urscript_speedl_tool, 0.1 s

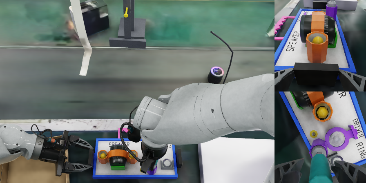R 61 737 269, 0 100 0, 44 0 90, 44. L -155 815 304, 87 50 0, 0 0 -100, 56. Camera 855, 1 81 58, 100 -1 0

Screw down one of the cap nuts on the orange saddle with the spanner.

speedl(in_tool([-0.013, 0.002, -0.002, 0.01, -0.08, -1.07]), a=5) # right
rq_move(111) # right
speedl(in_tool([0.000, 0.000, 0.000, 0.00, 0.00, 0.00]), a=5) # left
rq_move(208) # left
